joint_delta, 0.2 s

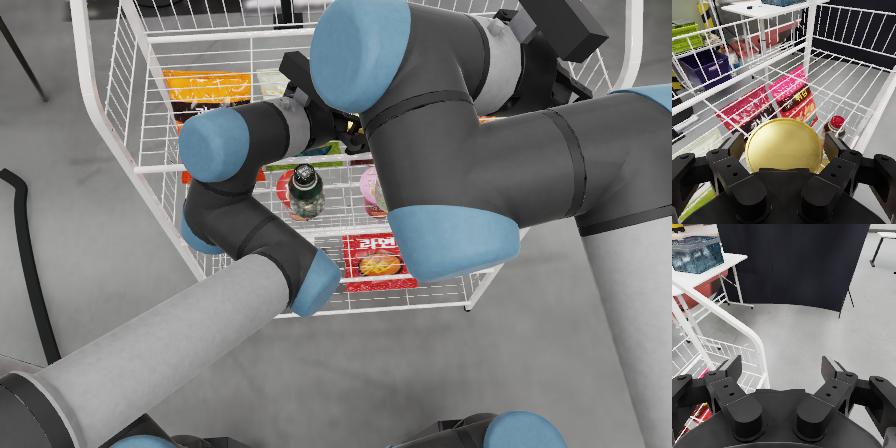R joints -169 -116 99 -85 -149 76, 320 -266 812, 27 -82 -50, -95 -31 0, 85. L joints -225 -92 127 -182 -95 3, 486 -68 569, 54 -65 -53, -76 -64 0, 85. Camera -13 -1 1238, 42 -3 -91, -7 -100 0

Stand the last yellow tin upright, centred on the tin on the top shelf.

R500500500500500500501 L501482506513499500501
